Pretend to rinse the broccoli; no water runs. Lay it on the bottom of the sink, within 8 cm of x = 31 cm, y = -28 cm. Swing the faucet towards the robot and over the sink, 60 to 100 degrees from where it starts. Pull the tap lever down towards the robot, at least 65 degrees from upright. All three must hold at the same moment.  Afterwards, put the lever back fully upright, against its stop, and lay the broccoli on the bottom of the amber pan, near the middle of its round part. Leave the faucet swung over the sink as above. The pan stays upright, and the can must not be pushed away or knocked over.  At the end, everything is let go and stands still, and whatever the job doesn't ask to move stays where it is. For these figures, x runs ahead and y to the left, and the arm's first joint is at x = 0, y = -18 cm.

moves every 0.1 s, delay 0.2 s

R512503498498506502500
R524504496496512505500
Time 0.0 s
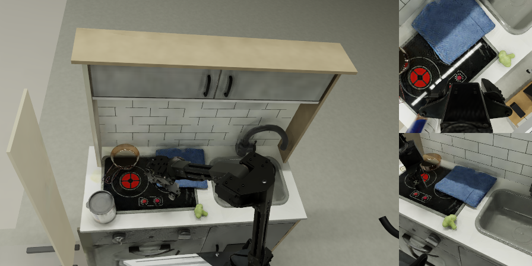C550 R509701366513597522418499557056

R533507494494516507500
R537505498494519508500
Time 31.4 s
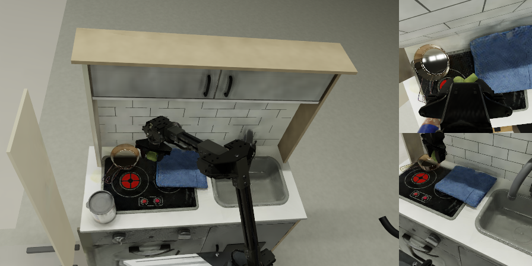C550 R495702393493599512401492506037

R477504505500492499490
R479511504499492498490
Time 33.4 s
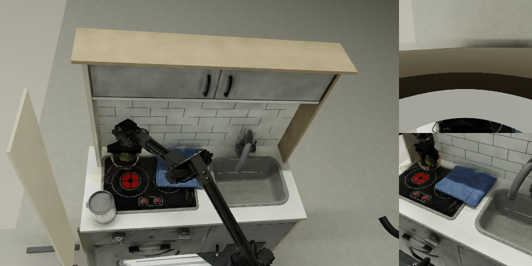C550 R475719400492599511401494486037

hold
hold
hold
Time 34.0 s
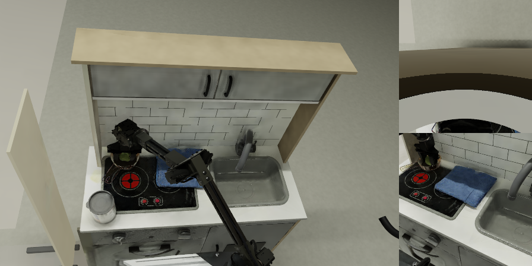C550 R475719401492599511401494486038

hold
hold
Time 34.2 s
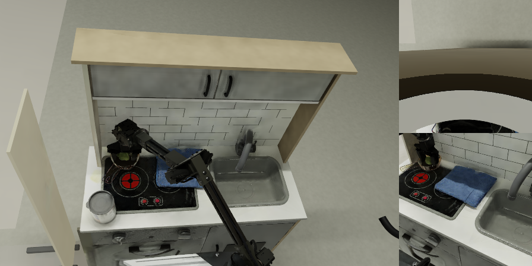C550 R475719401492599511401494486048

hold
hold
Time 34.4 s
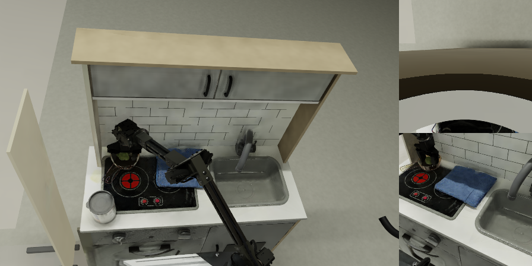C550 R475719401492599512401494486048

hold
R501490499
R502480498
R506473497
R511468496
R522477495
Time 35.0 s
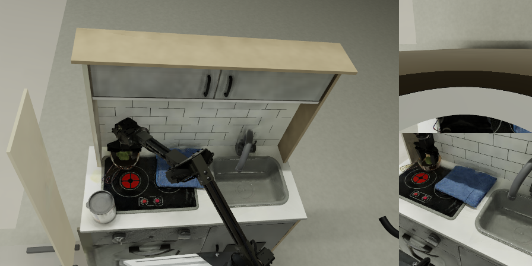C550 R476714400491599512401493486048

R528487495
R527492497
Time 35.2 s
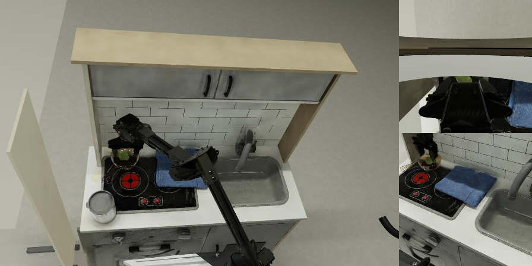C550 R478710398492599512401494484048

R519494501
R516494501
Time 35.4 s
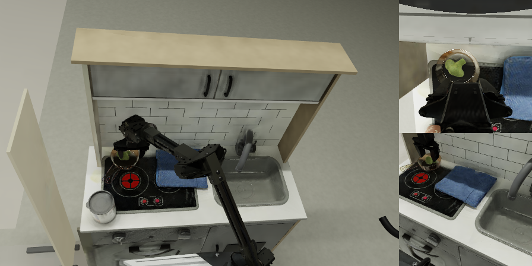C550 R484710397493599511401495484048

R514495500
R514495499
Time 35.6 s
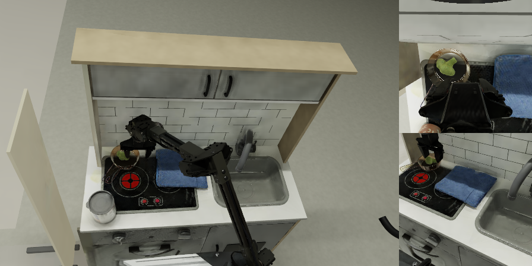C550 R487709397493599512401495484048

R512496500
R511496500
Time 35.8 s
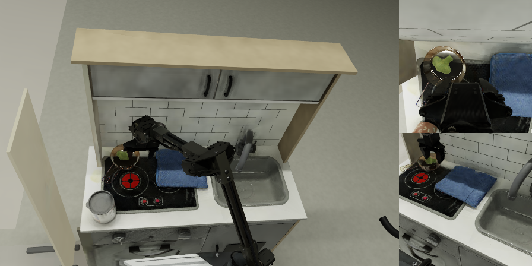C550 R489709397493599512401495484048

R509496500
R509496500
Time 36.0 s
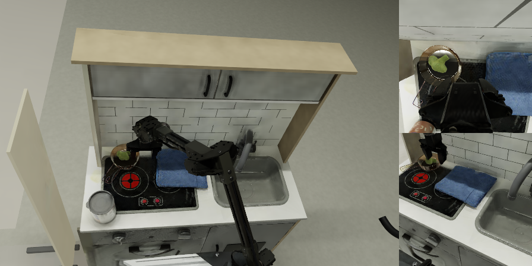C550 R491708396493599512401495484048

R509497500
R508497500
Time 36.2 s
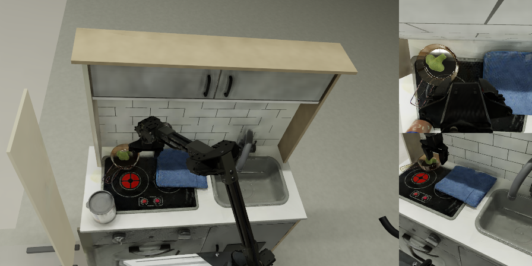C550 R492708396493599512401495484048

R505497500
R503496501
